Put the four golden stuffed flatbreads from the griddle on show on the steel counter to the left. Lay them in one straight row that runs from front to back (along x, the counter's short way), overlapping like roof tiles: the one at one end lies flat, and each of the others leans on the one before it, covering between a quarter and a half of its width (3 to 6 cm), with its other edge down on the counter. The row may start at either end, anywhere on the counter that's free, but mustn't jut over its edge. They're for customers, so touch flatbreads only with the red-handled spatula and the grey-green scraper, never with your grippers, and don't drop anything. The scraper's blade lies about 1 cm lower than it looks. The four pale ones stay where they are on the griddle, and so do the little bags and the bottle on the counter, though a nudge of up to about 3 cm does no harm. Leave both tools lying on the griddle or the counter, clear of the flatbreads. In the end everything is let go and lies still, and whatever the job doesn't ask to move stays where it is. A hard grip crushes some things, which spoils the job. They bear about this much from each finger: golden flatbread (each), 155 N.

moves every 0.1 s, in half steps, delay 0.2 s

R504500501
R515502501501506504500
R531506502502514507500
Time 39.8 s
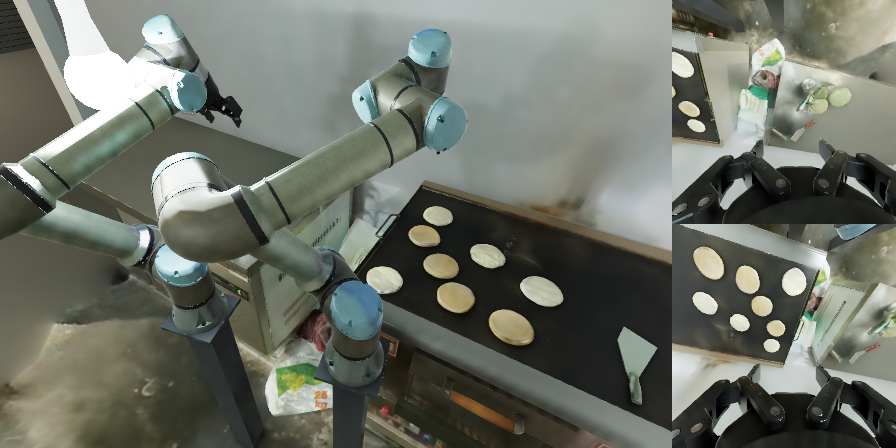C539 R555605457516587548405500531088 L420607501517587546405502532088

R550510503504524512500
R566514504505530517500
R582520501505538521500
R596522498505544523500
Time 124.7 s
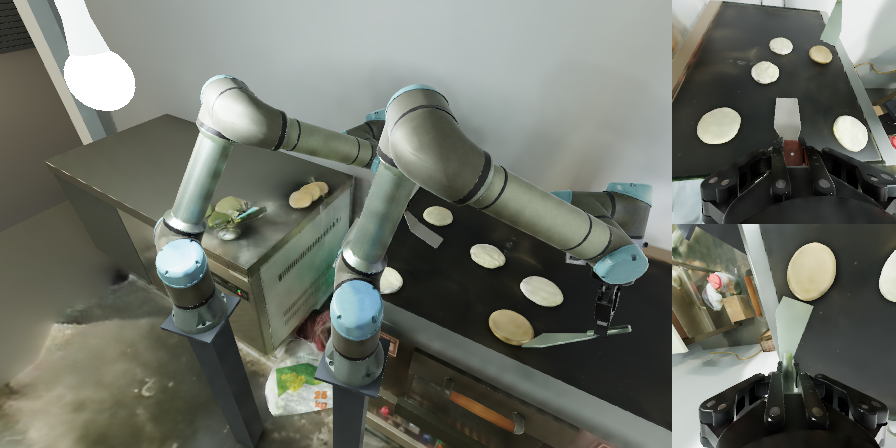C539 R649670364498589455569534564020 L564679488532588465439491421027

L601530368495550483490
L572524398496536488490
L541516438499522491490
L518508472499510497490
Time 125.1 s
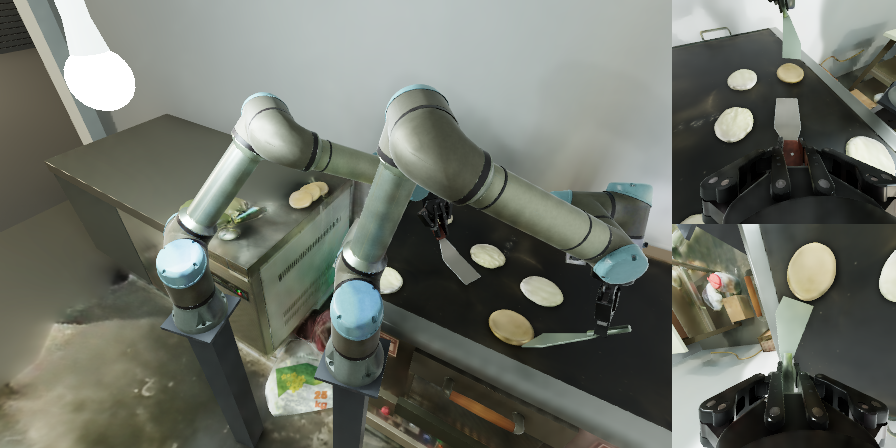C539 R649670364498589455569534564020 L587685461527583451414498449027

L505502493
hold
hold
hold
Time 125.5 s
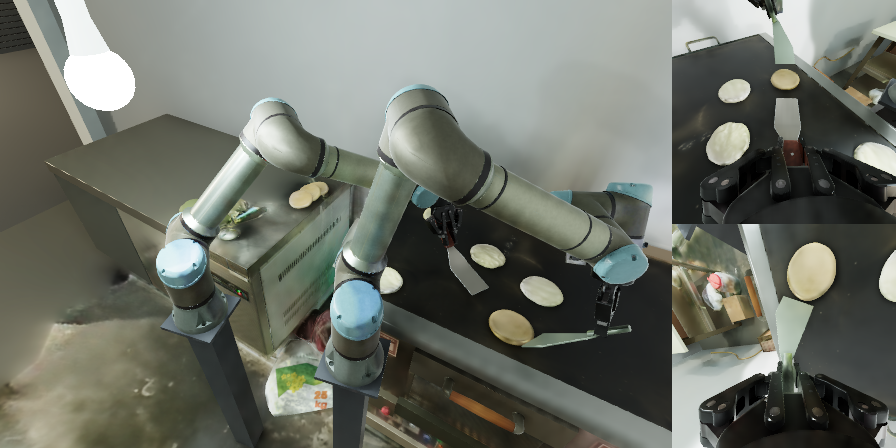C539 R649670364498589455569534564020 L590686455525582449410499455027

R501512503 L504512501
R501522503 L505524504499500497490
R499532502 L507532505
R498532499502500501490 L503532503
R500530500 L501530503
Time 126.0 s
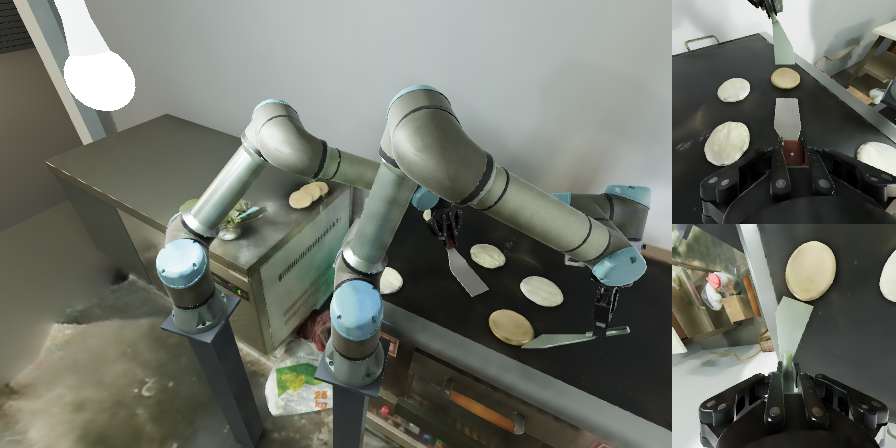C539 R649672364498589455569534564020 L591689455526582448410500456027

R500528500 L499528502498500499490
R495516509 L499518502
R489508519 L499508502
R486500527
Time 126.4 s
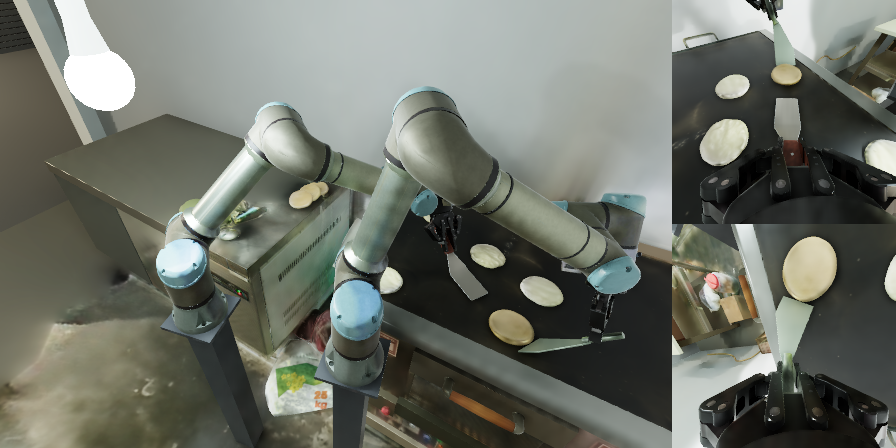C539 R649677364498590456569533564020 L592694455526581448410500456027

R484500526
R484498526
R484498526
R486498527
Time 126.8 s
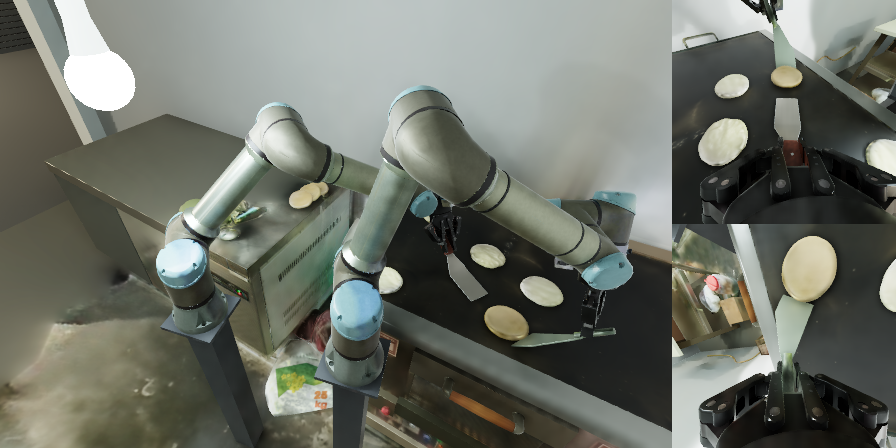C539 R646678369498590456569534564020 L592694456526581448410500456027

R486500527
R486500527
R484498526
R484498526
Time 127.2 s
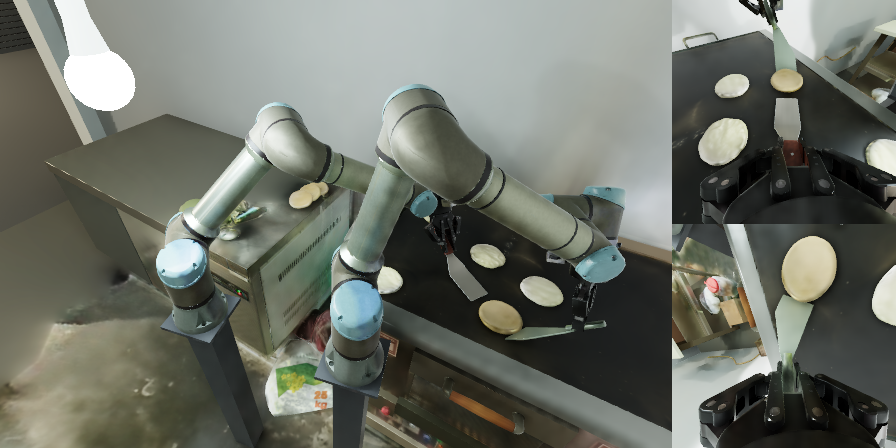C539 R644678373498590456569534564020 L591694456526581447410500456027

R486498527
R486498527
R486498527
R484498526
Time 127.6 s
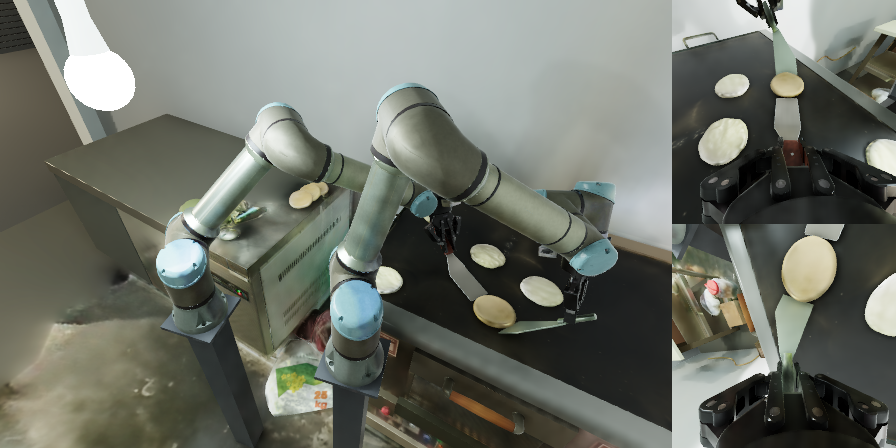C539 R642678378498590456569534564020 L591694456526581447410500456027

R484500526
R484500526
R486498527
R486498527
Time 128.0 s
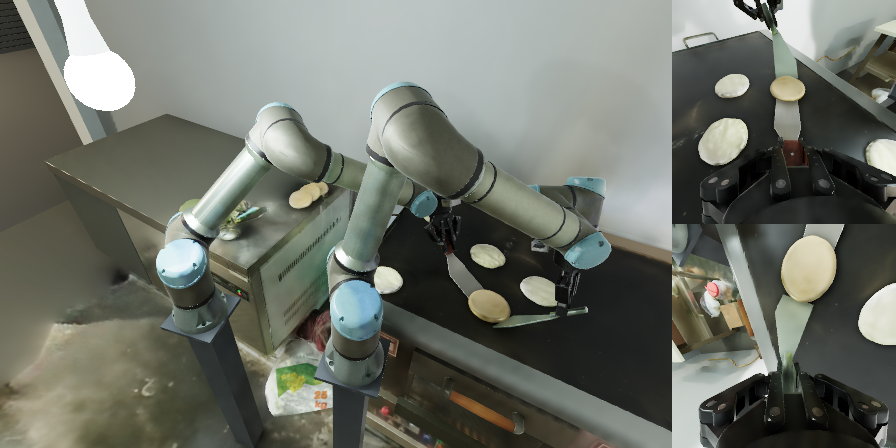C539 R639678383498590456569534564020 L591694456526581447410500456027

R486498527
R486498527
R484498526
R485498524
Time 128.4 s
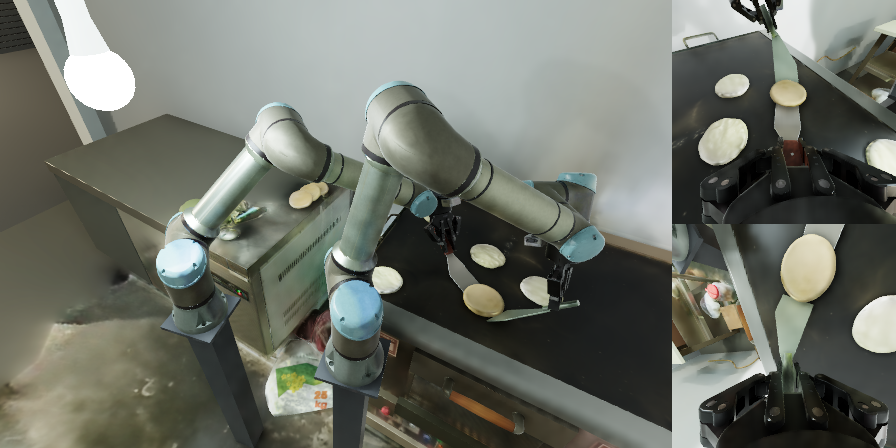C539 R637678389498590456569534564020 L591694456526581447410500456027

R485500524
R486500527
R484500526
R484498526
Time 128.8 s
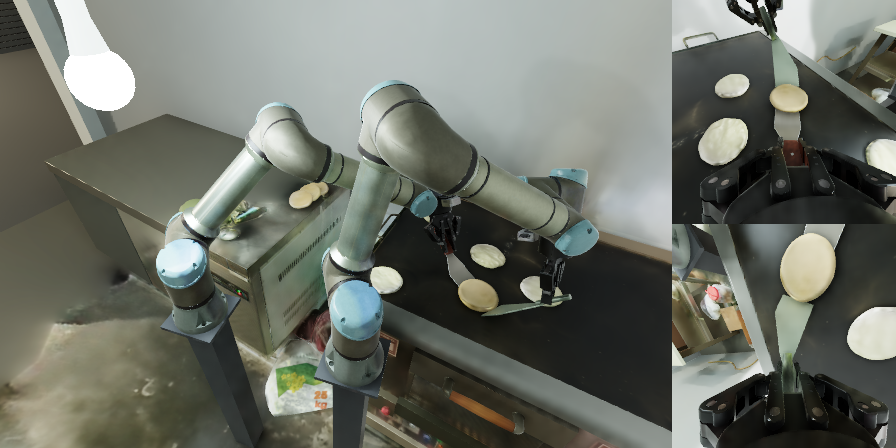C539 R635678393498590456569534564020 L591694456526581448410500456027

R486498527
R492494518 L500494500494500498490
R497488508 L501486498491500497490
R501480498 L499472502486498493490
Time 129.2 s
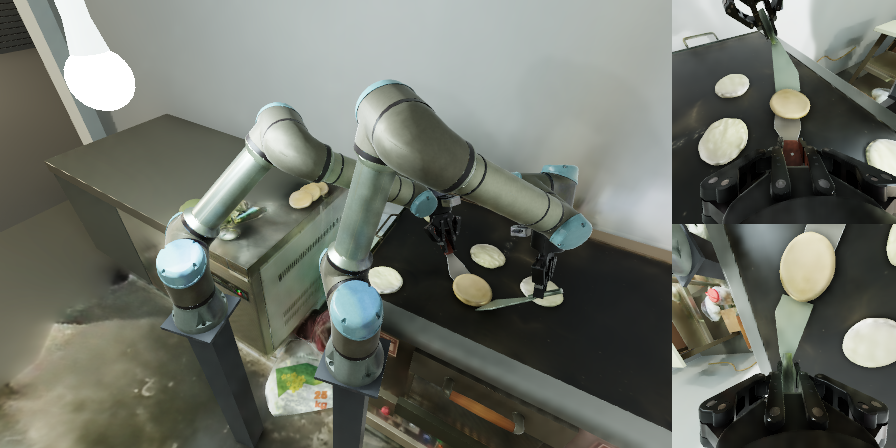C539 R632678397497590456569534564020 L591694456526581447410500456027

R501474496 L499462504484496492490
R503468492 L497452509484490490490
R505464491 L494442511484486490490
R505466491 L493446514489482494490
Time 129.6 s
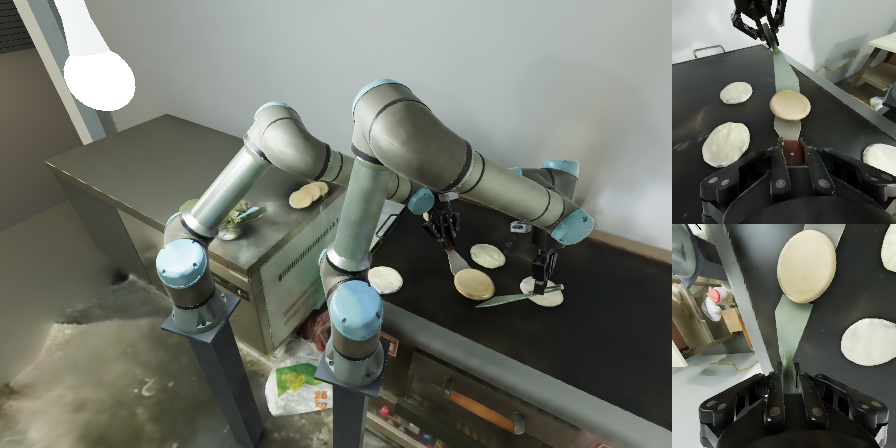C539 R632674397497590456569534564020 L591689456531574440412500453027

R505470491 L493452514493484495490
R503482492 L497472509497490497490
R501492496 L499486504
L500496500
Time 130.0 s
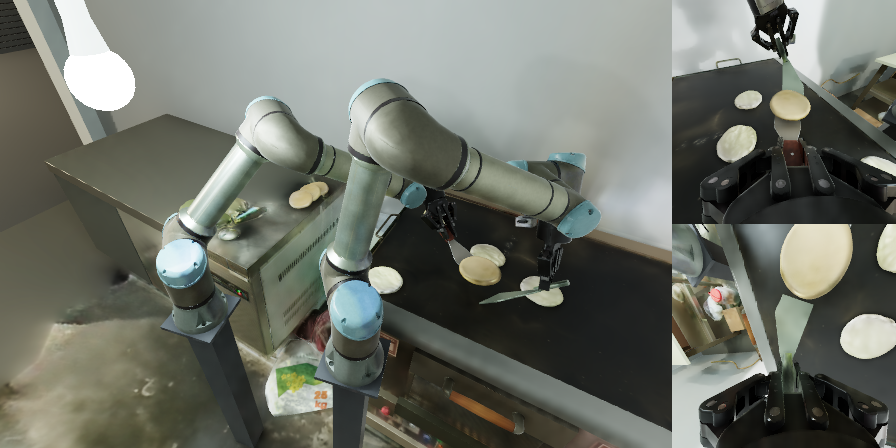C539 R633669396497590456569534564020 L590682459539570440416500446027

hold
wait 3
L487488506500490500490
L476480515498482499490
L455464527500472500490
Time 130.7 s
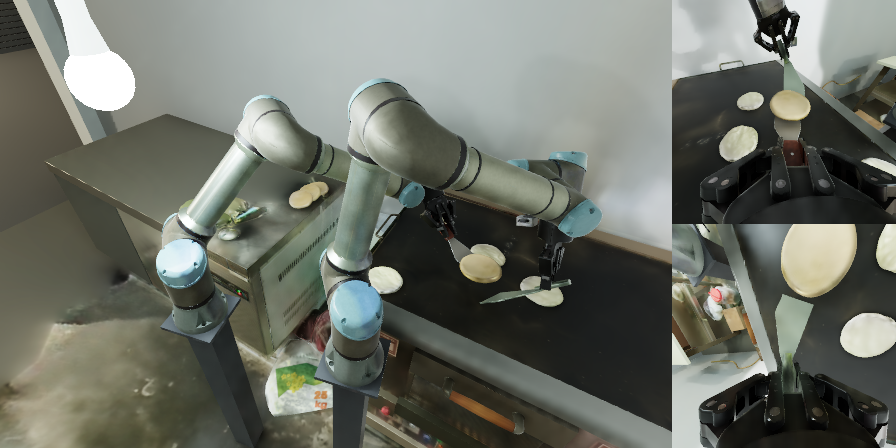C539 R633669396498590456569533564020 L590681459541569440417500444027

L444456533500466500490
L426444542500462500490
L418440547500462500490
L425444546500462500490
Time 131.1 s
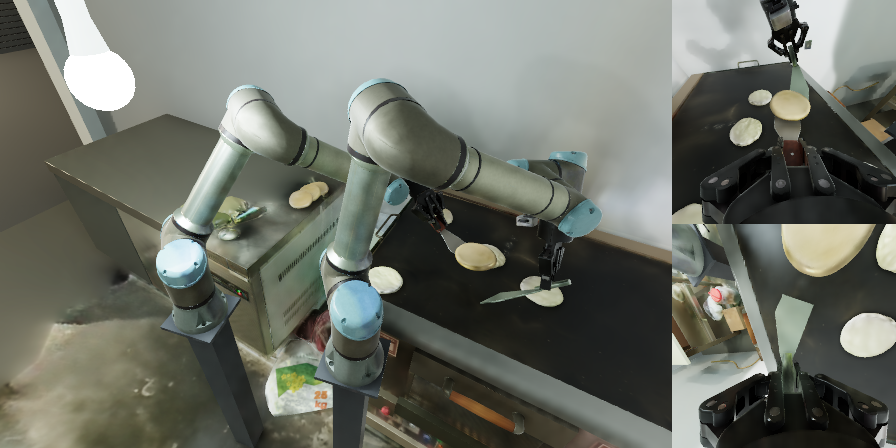C539 R633669396498590456569533564020 L582674464550569448428500430027

L436450537500462500490
L455478527500472500490
L466496520502484501490
L475512517502490501490
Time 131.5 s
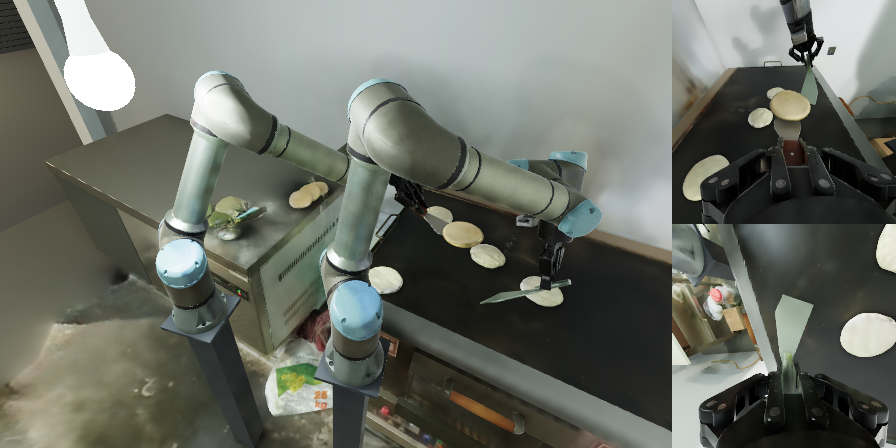C539 R633669396498590456569533564020 L568665471561569461447499415027

L475510517500490500490
L473510516500490500490
L473510516500490500490
L473510516500490500490
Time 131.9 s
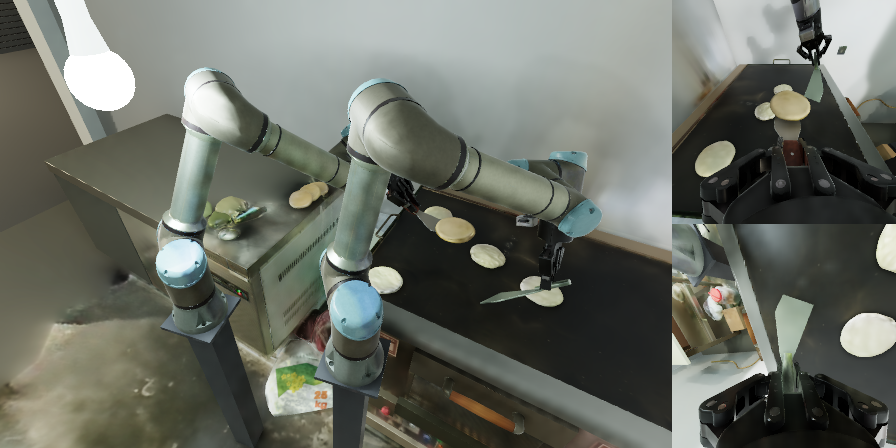C539 R633669396498590456569533564020 L563666474564569466454500411027

L478508514500492500490
L478508514500492500490
L478508514500490500490
L473512516500488500490
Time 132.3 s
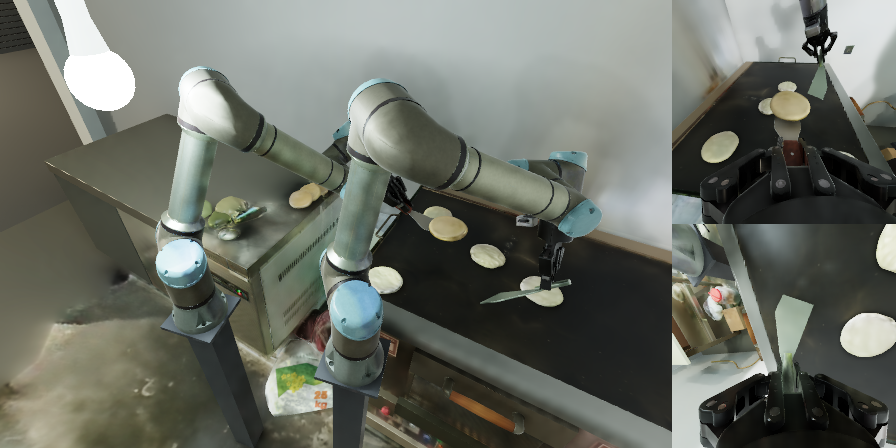C539 R633669396498590456569533564020 L558668477566569470459499409027

L473510516502490501490
L473512516502490501490
L473510516501490498490
L473512516501490498490
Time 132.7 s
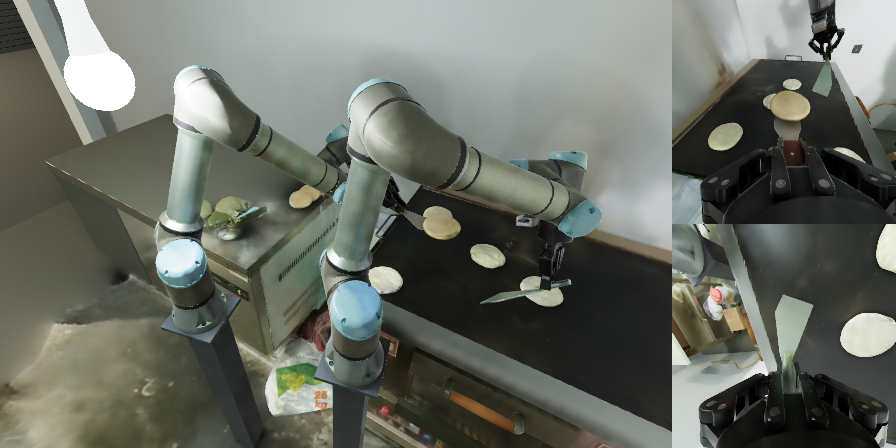C539 R633669396498590456569533564020 L554670479567569474465500406027

L478508514500492500490
L481508512500492500490
L478508514500490500490
L473510516500490500490
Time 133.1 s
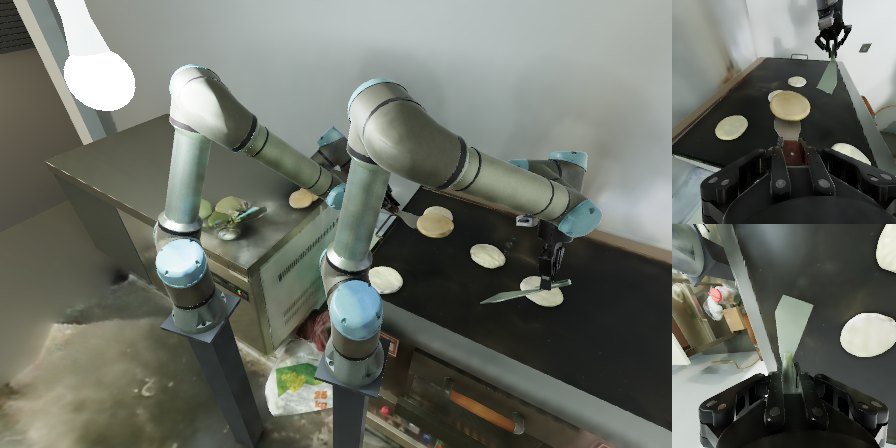C539 R633669396498590456569533564020 L549672482569569478470500405027

L473510516500490500490
L473510516500490500490
L473512516502490501490
L473510516502490501490
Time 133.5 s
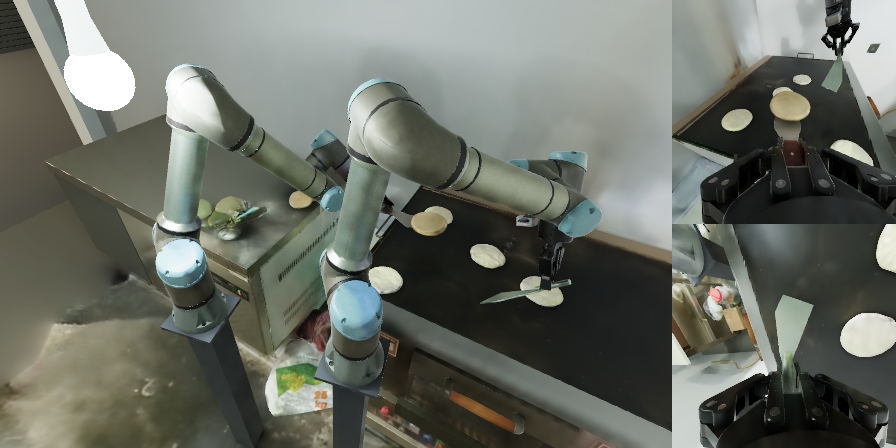C539 R633669396498590456569533564020 L545674485570569482476499403027

L478510514500492500490
L478508514500490500490
L478510515500490500490
L473512516500490500490
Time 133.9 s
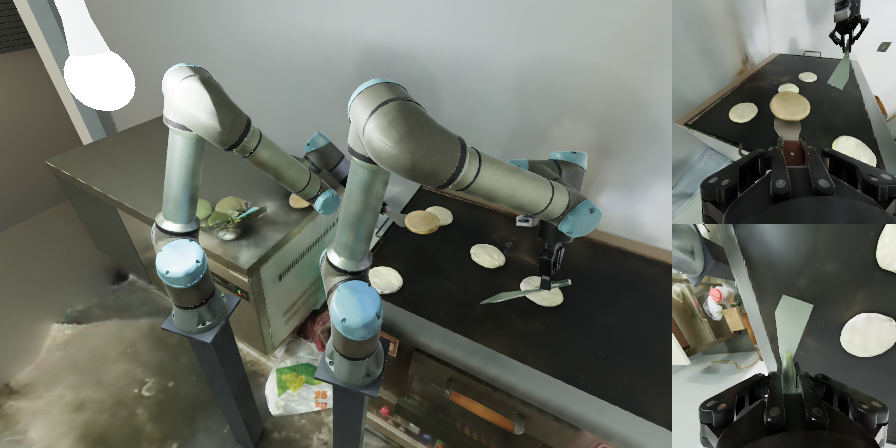C539 R633669396498590456569533564020 L540676487571569487482500402027

L473510516500490500490
L473510516500490500490
L473510516502490501490
L473512516500490500490
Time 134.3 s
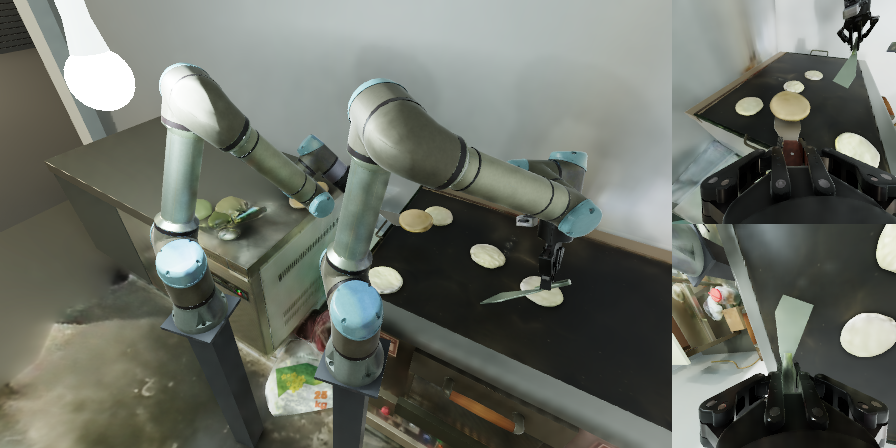C539 R633669396498590456569533564020 L535678490572569491488500401027

L478510514500490500490
L478508514500490500490
L476510513502492501490
L473512516500490500490
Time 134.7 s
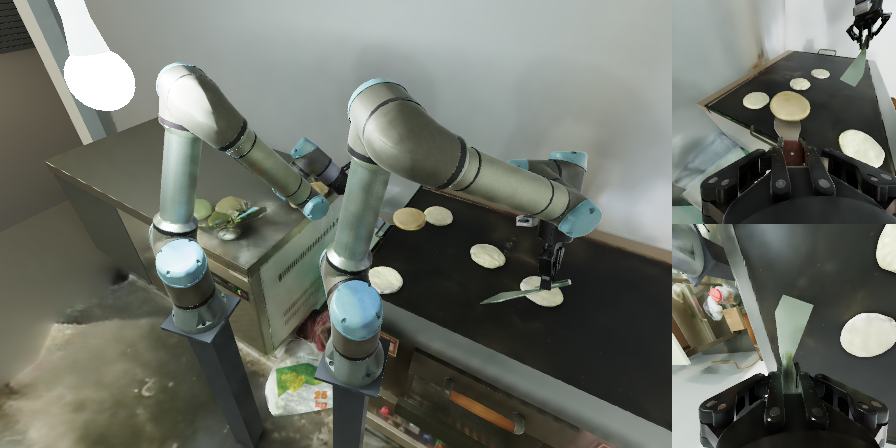C539 R633669396498590456569533564020 L531680492572569496494500400027

L473512516500490500490
L473512516500490500490
L473514516499490502490
L473512518500490500490
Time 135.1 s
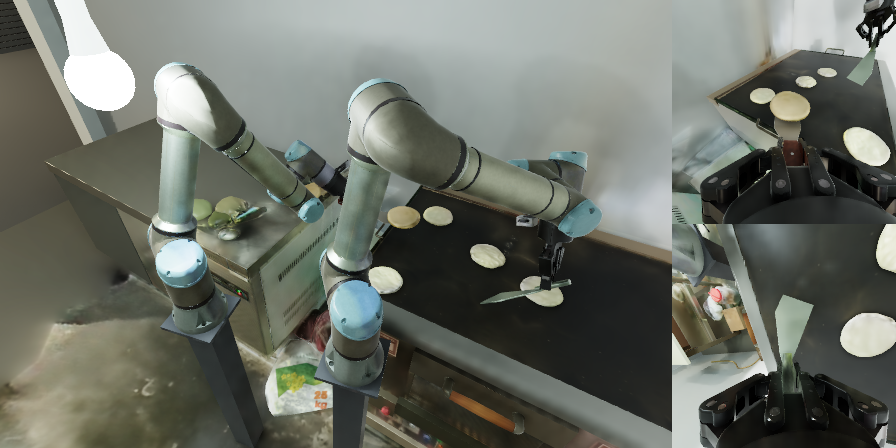C539 R633669396498590456569533564020 L525682495572569501501500400027

L478510514500490500490
L478510514502492501490
L476512513499490502490
L473512516500490500490
